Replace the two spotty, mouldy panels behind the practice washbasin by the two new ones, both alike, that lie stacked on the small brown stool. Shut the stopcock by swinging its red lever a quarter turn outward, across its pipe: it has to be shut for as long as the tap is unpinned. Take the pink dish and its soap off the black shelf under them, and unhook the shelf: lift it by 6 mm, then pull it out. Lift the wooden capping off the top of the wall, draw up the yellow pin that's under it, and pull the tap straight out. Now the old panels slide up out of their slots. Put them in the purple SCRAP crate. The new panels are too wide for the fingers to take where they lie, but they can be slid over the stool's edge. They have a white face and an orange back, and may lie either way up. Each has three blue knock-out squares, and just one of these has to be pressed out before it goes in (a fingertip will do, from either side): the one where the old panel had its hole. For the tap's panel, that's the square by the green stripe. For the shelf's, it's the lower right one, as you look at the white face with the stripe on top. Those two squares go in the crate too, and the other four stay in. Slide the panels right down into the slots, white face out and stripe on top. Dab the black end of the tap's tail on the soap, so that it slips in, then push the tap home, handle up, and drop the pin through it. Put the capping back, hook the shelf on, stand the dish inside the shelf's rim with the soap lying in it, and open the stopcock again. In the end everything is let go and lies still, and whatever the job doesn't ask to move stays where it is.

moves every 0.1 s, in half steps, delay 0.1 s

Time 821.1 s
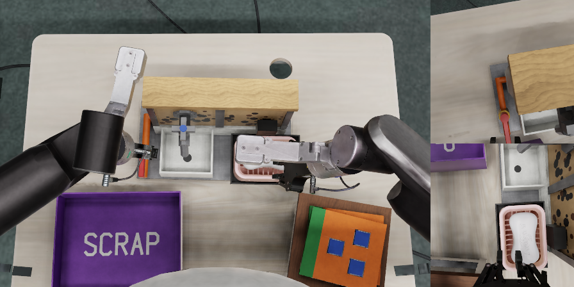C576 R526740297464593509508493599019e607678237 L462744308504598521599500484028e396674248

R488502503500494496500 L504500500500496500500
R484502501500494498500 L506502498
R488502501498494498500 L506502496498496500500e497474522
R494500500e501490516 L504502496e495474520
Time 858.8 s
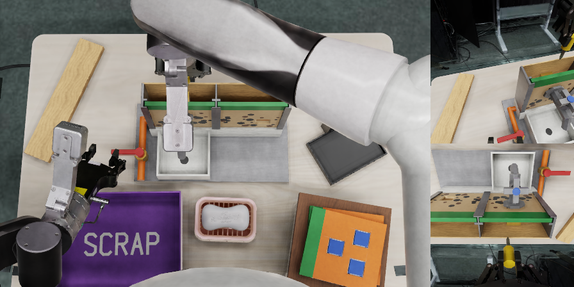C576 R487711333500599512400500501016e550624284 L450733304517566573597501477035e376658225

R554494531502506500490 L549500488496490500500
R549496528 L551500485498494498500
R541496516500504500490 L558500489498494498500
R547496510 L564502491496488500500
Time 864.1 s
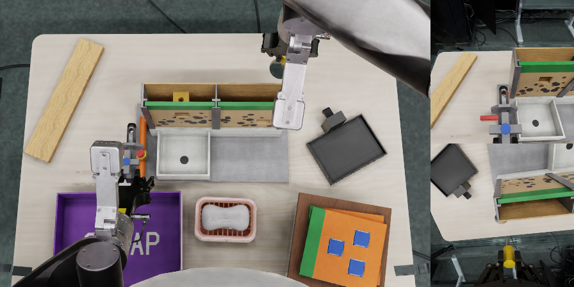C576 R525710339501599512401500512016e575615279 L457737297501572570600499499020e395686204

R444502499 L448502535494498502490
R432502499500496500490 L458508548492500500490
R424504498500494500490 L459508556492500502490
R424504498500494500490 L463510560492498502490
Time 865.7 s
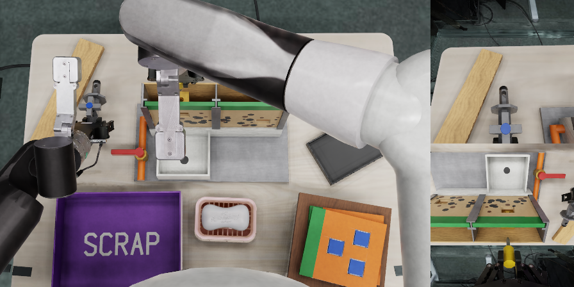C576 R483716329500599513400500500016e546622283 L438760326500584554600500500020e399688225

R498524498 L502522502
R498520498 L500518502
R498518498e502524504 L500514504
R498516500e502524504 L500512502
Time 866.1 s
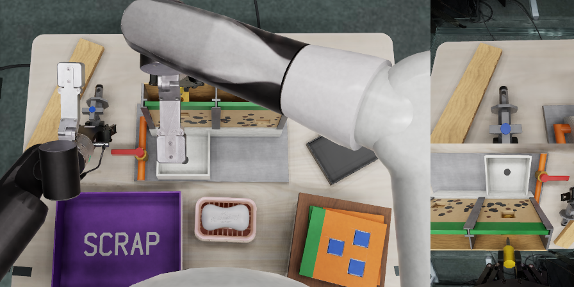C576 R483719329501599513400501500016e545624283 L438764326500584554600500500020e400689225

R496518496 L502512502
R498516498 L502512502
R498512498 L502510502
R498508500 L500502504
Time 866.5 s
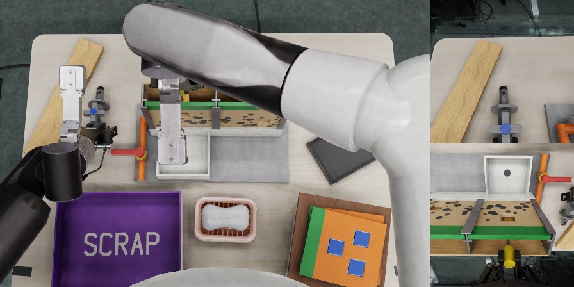C576 R483722329500599512400500500016e546627283 L438767325500584554600500500020e400689225

R498504500
R498502500
R498502498
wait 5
R498510500 L500500500500500500515
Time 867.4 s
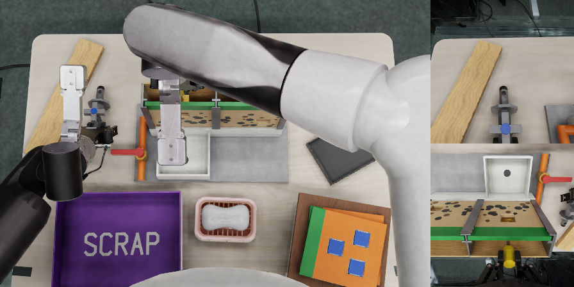C576 R483722329500599512400500501016e545627283 L438767326500584554600500500020e400689225

R498516500 L500500500500500500514
R498522498 L500500500500500500512
R498524498
R500516498
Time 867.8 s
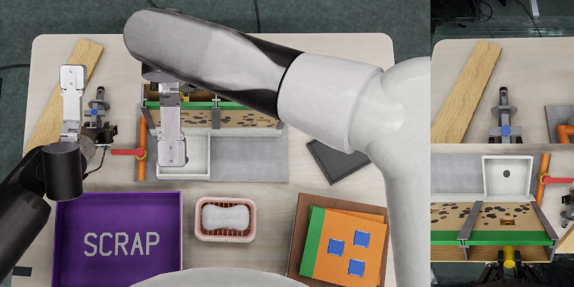C576 R482726329500599513400500500016e545630284 L438767326500584554600500500033e400689225

R500514500e502522502
R500516502e502526502
R500518500
R500514500
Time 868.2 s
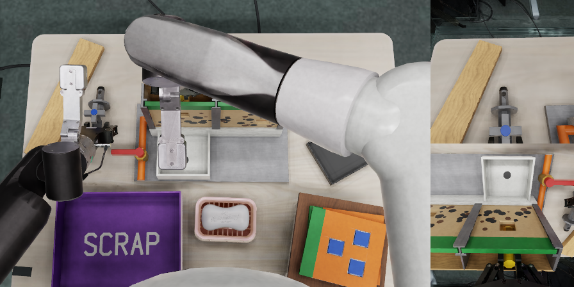C576 R482729329500599512400500500016e545633284 L439767326500584554600500500033e400689225

R500514500
R500516500
R500512500
R500506500
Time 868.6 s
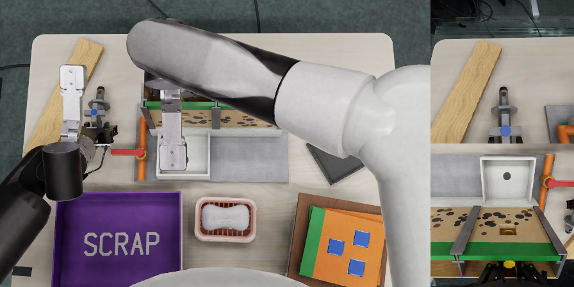C576 R482732329500599512400500500016e545635284 L439767326500584554600500500033e400689225

Re502512500
Re502510500
hold
hold
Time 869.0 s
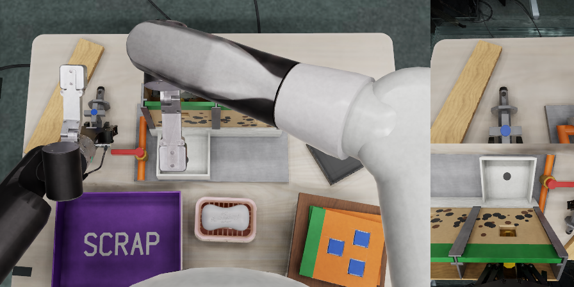C576 R482732329500599513400500500016e545636284 L438767326500584554600500500033e400689225

hold
R500500500498500500540
R500498500498500500540
R500498500500500500532
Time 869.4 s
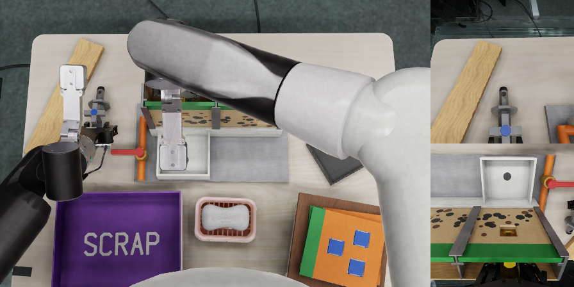C576 R483732329500599512400500501043e545636284 L438767326500584554600500500033e400689225

R498498498500500500513
R498468500 L499472488
R500438500 L501444478
R524422499500510502500 L503428486502516500500
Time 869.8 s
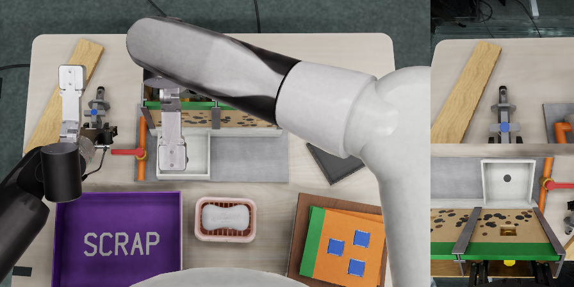C576 R482727328500599511400500501055e548633284 L439761324500584554600500500033e398687224

R548422494500520504500 L510426494502532498500
R566452493498524504500 L504436500504532500500
R570480489498526504500 L502446504504528502500
R567496485498526504500 L504458502502526502500
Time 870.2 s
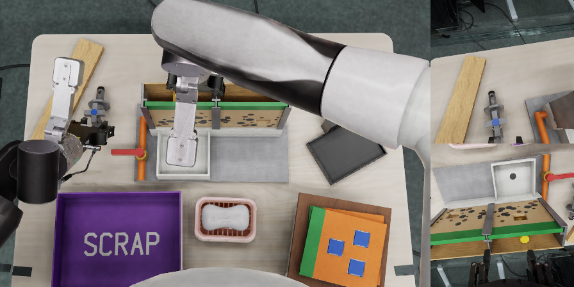C576 R494717326499600510402497517055e560626284 L441749322513584553597499478033e390680224

R569498485496524504500 L504456506502526500500
R571498485496526504500e563468485 L504454504504526500500
R569498487498526504500e557466483 L502456504504524502500
R572494491500524504500 L504458502502524502500
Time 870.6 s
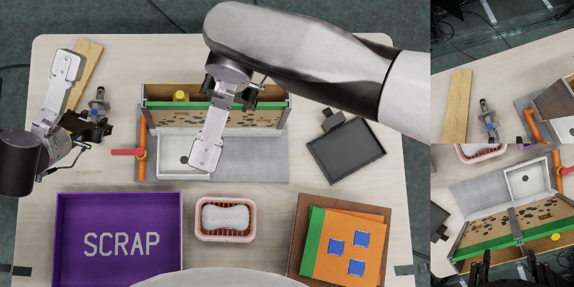C576 R507717322497600507407495535055e573623281 L443740322524583551592498460033e384672226

R571498487496526504500 L504454504502526502500
R567498485496526504500 L502456506504526502500
R567498485496526504500 L504456506504526502500
R571498483496528504500e558484467 L506456504502526500500
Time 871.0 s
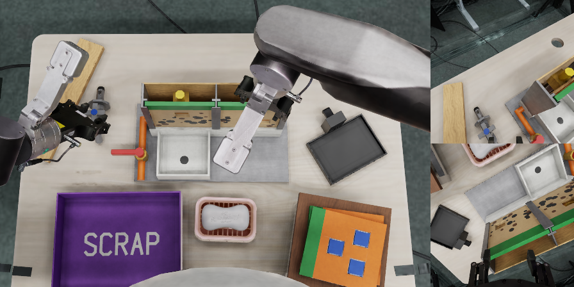C576 R519717319496600506414493550055e584620277 L445733322532582547583499445033e380666228

R567498485498526504500e554484467 L506458506502524500500
R567498483498526504500 L508460506502524504500
R567502477496528506500 L514458505502526504500
R561504477498526504500 L514462507502524502500
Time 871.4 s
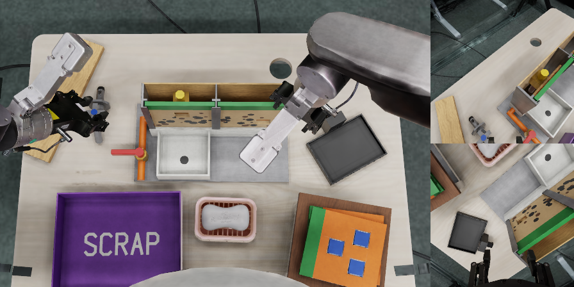C576 R534718314493600504427492568055e597619269 L448724322542582539569499428033e378660232

R557508471498526504500 L522468507502524504500
R556512463496528504500 L534470506500526508500
R554512465496526504500 L538470506500524506500
R548514462496524506500 L550478508498522508500
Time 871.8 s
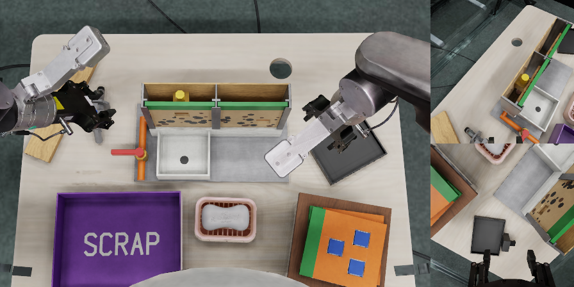C576 R545720308491600503441492581055e608621260 L454718322545584531555501417033e380658239

R550516456496526506500 L562488507497522514500
R548518456496526504500 L570488507499522512500
R542518458498524504500 L570492507499520512500
R542518456498524504500 L570498505497518514500
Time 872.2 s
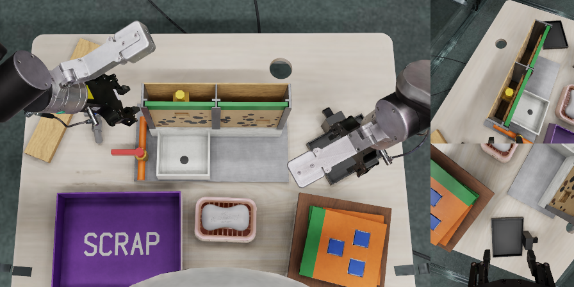C576 R555724299488599503457492590055e616624250 L466717323540589522542503409033e387657251

R544518454496526504500 L578498504497518514500e556478577
R529510471498516504500e526526453 L552496505498512510500e539476554
R529512473498516504500e524528451 L550496508499514512500
R534518460496522504500 L562500505497516514500
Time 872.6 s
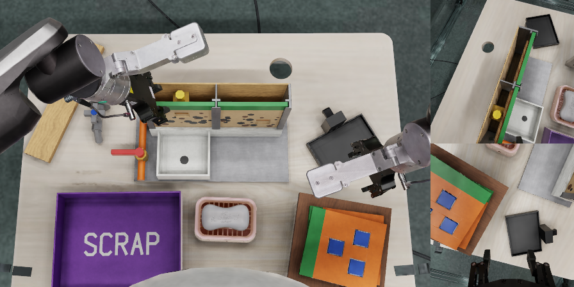C576 R562727292486599504470492595055e623628238 L478717323534593515532504405033e397654264

R542522452496526504500 L578500504497520514500
R529514469498516504500 L550498506498514510500
R526514467496516504500 L550498506499512512500
R530516458496522504500 L560502505497516514500
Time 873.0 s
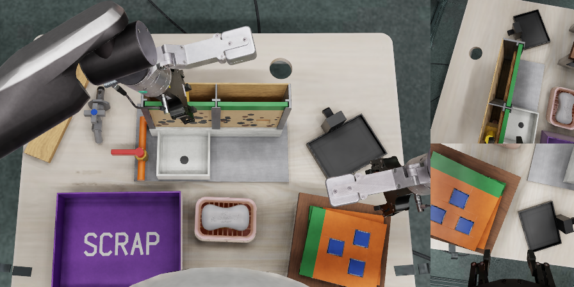C576 R568730285483599504484494599055e626632227 L490718323527596509522503402033e409649274

R536520450496526504500 L576500504497520516500
R522514467498516502500 L550498506501512512500e566462533
R516514463498516502500 L552498505500514510500e569462527
R516516453496522504500 L558502507497516514500
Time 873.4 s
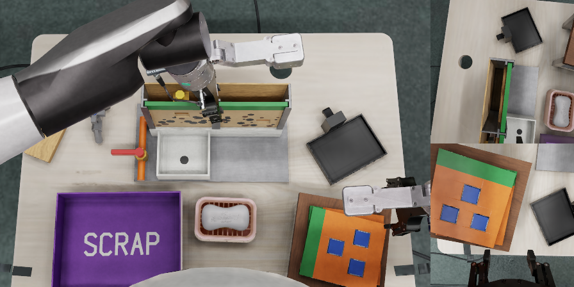C576 R574733277482598505498495600055e628635215 L501719324519598504511502401033e425643281

R517518445494524504500 L570502505497518516500
R512512461498516504500 L552502505501512512500
R504510466498514504500 L526516505502506506500
R500510464498514502500e497488470 L510530504
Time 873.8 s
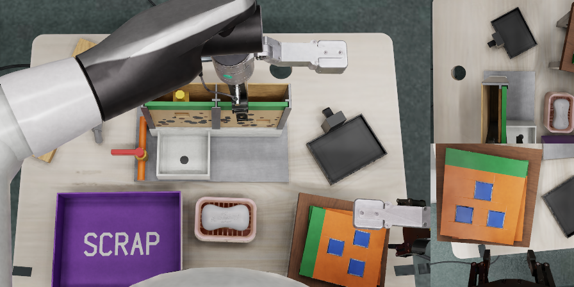C576 R576736269480598505512497599055e628637205 L512720324512599501502501400033e439639284

R500508466498512502500e497486476 L506536500500502502500
R502510466496508500500 L506530498e518504499
R501506476498508502500 L506524500e516498501
R497504482498508502500 L502516504
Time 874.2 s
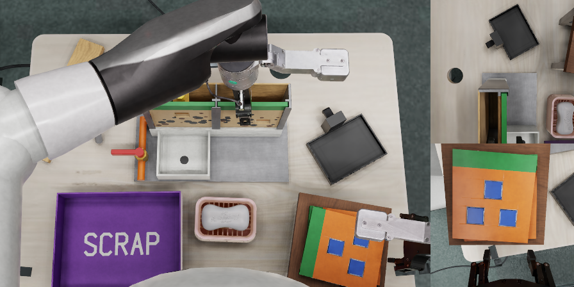C576 R577737263479598506519498598055e627636200 L513726324511599501501500400033e442641284

R499504484498506502500 L504514502500502502500
R499504484498504500500 L506514500
R499504484498506500500 L506516498
R499504486 L504516500
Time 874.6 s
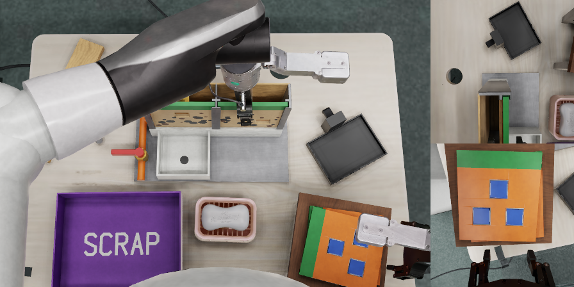C576 R576738260479598506523499597055e627635197 L513729324511599500501500400033e443641284

R500502492 L502510500
hold
hold
hold
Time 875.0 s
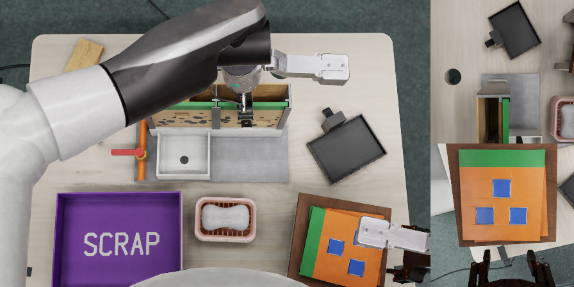C576 R576738259479598505524500597055e626635196 L514730324511599500501500400033e444642284

R500500498500500500514 L500500500500502500467
R500500498500500500514 L502500500500502500467
R500500500500500500509 L500500500500500500478
R498500500 L500500500500500500493
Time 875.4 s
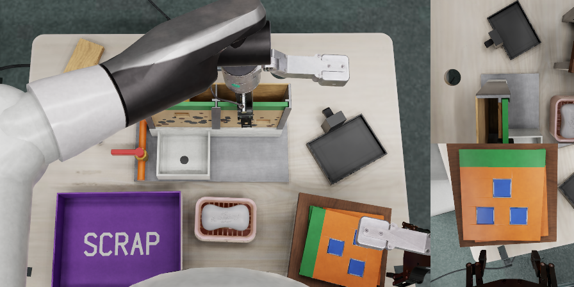C576 R576738259479598506524500597068e626635196 L514730324511599500500500400008e444642284

L500500500500500500492
L500498500500500500492
L500470500
L500442500
L502424502
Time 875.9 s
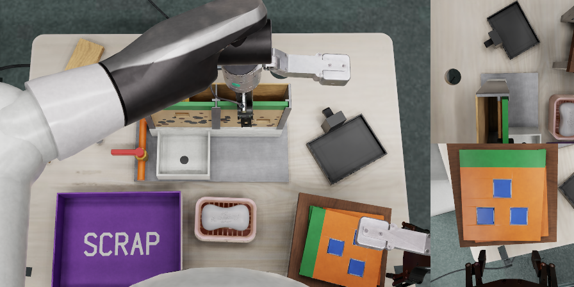C576 R576738259479598506524500597068e626635196 L513725324510599500500500400008e443639284

L502422502
L502420502
L502446502
L502446502
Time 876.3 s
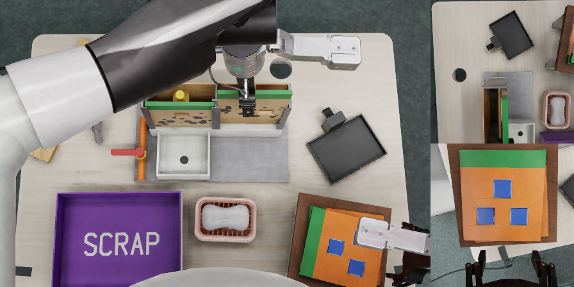C576 R576738259479598505524500597068e626635196 L514712324510599500500500400008e442629284

L500434500e502440496
L502420502e504428494
L500446504
Re502490506 L502450498
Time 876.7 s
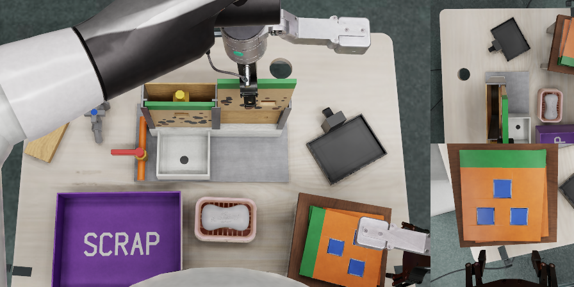C576 R576738259479598505524500597068e626635196 L514699324511599500500500400008e441620284

Re502490506 L498438494502504498492
R502502496 L498422494
L500448498e499446486
L491478474508512492492e457462486
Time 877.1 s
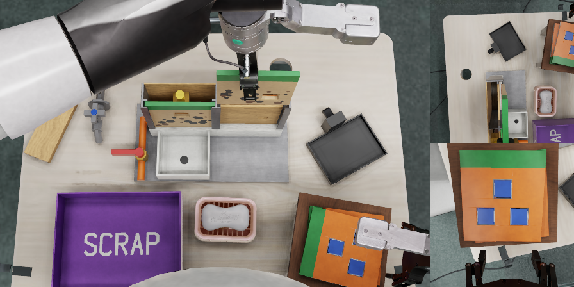C576 R576738259479598505524500597068e626634197 L514688322513599499498500400008e438613282

L472494453515524489492
L476492455510518490492
L478496457511518487492
L471502447515524485492
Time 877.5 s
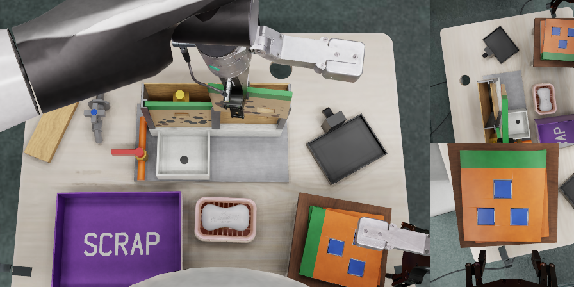C576 R576738259479598505524500597068e626634197 L509688314520598507484511402008e426610279

L476502459508518490492e439498481
L472510465508518490492e439500477
L462518462515524485492
L468516469510516490492
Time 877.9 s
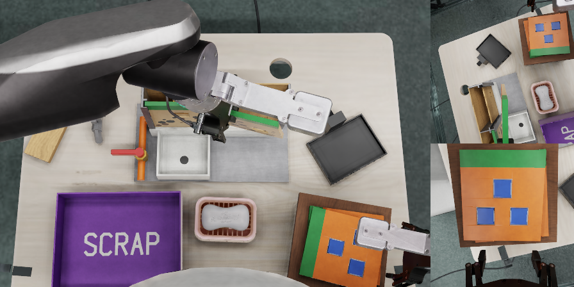C576 R576738259479598505524500597068e626634197 L503690305531594512469521407008e412612274

L469522473508516492492
L461530472513524487492
L465526474508516490492
L465526476508514490492
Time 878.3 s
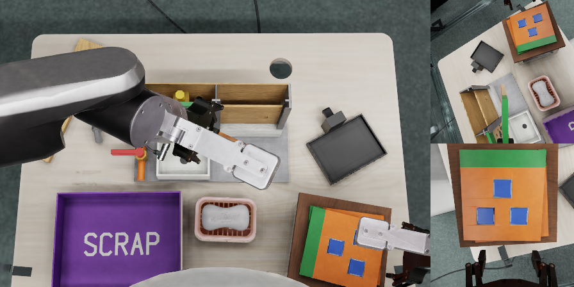C576 R576738259479598506524500597068e626634197 L496695300539591513459529414008e399616268

L459534474513522487492
L463532476508516492492
L465530478508516490492
L459534474513524485492
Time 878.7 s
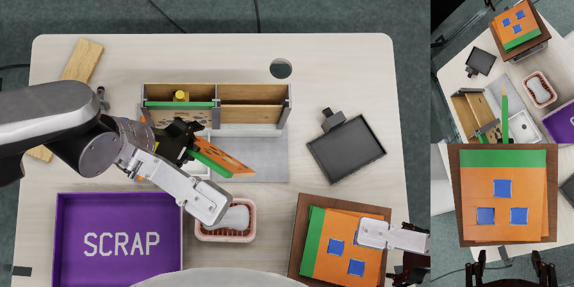C576 R576738259479598506524500597068e626634197 L490701296548586515449541424008e388620259

L463532476508514490492
L465530476508514490492
L459534472513524485492
L463532478508514490492
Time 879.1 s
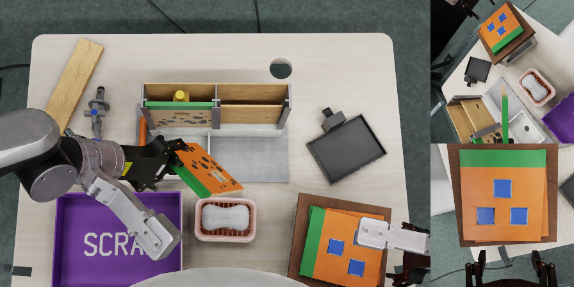C576 R576738259479598506524500597068e626634197 L482708290558580513442552437008e380625248

L463532480508514492492
L459534474513524487492
L463530480508514490492e478526451
L463532480508512490492e482524455
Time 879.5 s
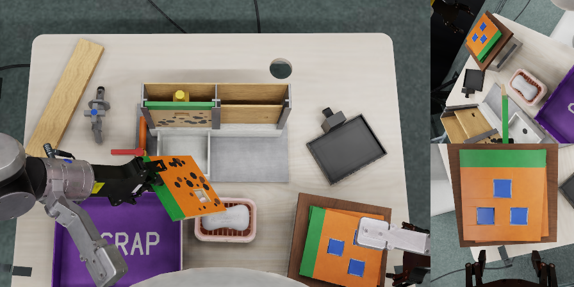C576 R576738259479598506524500597068e626634197 L476714286565576511439560448008e375628239

L459536474513522485492
Re500490506 L463532478506514492492
R500512500497502488500e506494538 L463532480506514492492
R500526496493500476500 L459534474513524485492
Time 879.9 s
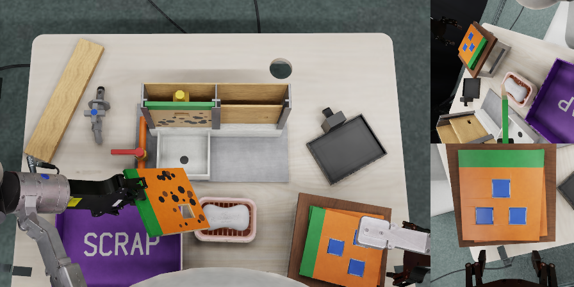C576 R578739260483598506526499597068e627634200 L469720281573568506438570464008e372632232

R492520496493496482500 L461534478508514492492
R488518499495498484500 L463534480508514492492
R490522498495500480500 L459536474513524485492
R488516497495496486500 L463534478506516492492
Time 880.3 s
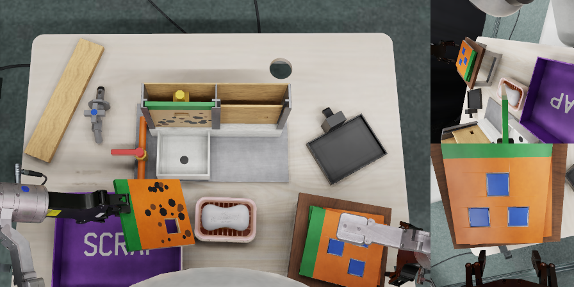C576 R577744260498600502526499596068e628635212 L460727276579561500440578481008e372634230

R480506501498496494500 L467536478506514492492e502520502
R476502503 L465540474513522485492e505526512
R478500503 L467540478508516490492
R480500503 L477548485504510490492
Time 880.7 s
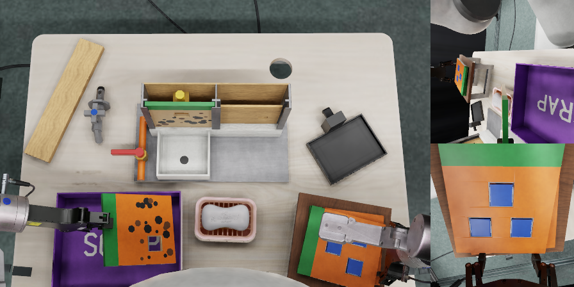C576 R573744260501600501525499597068e627636221 L453734271583555494445583493008e373639233

R478500505 L483558487505510484492
R476500505 L481572481505512486492
R476500505 L489568487503508488492
R478500503 L500558492500504490492
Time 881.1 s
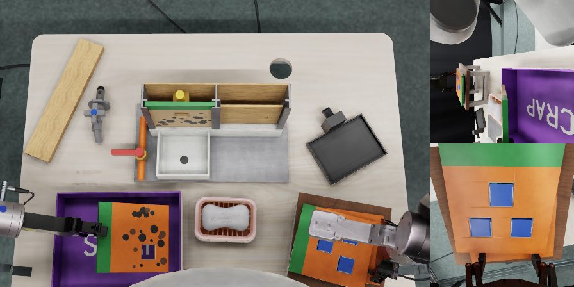C576 R569745261501600501525499597068e627637226 L450746269588546491454589500008e377646241

R482500503 L504546494498502492492
R486500503 L504536496500500492492e521544511
R488500503 L502526500500500494492e514536503
R488500503 L502522500
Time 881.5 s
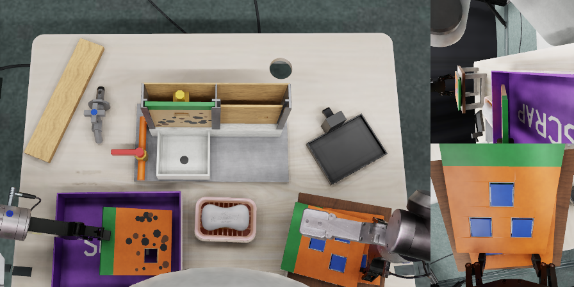C576 R566745262501600501525499597068e626638230 L450754268591541490459591500008e382654245

R488500503 L504518502
R488500503 L504514502500500496492
R490500502 L504512504
R490500502 L502514504
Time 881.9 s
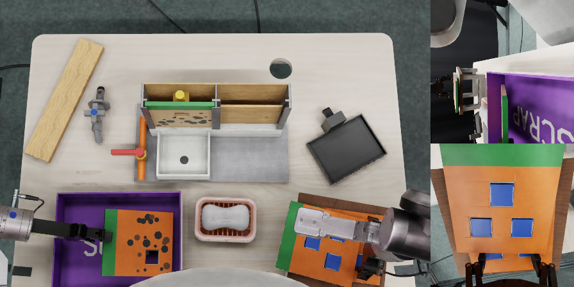C576 R564745262500600501525499597068e625638232 L450758268591540489460592499008e384658246

R490500502 L502512504
R492500502 L502508504
R496500500 L504502504
L502500502
